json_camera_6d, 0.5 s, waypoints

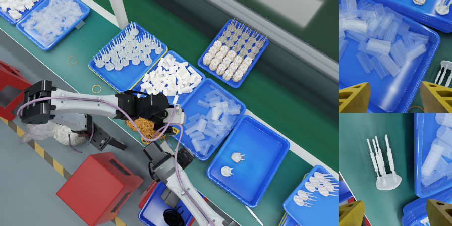R 49 194 837, 33 5 94, 66 -72 -20, 62. L 31 42 824, 73 32 60, -16 94 -31, 51. Camera 947, 0 -26 -96
{"right": {"position": [0.049, 0.194, 0.837], "rotation": [-0.672, -0.690, 0.269, 0.663, -0.723, -0.196], "gripper": 0.062}, "left": {"position": [0.031, 0.042, 0.824], "rotation": [0.663, -0.132, -0.737, -0.157, 0.938, -0.310], "gripper": 0.051}}

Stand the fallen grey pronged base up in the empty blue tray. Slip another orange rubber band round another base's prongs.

{"right": {"position": [0.031, 0.183, 0.846], "rotation": [-0.715, -0.569, 0.408, 0.545, -0.818, -0.185], "gripper": 0.062}, "left": {"position": [-0.041, 0.010, 0.840], "rotation": [0.690, -0.218, -0.690, -0.009, 0.951, -0.309], "gripper": 0.051}}
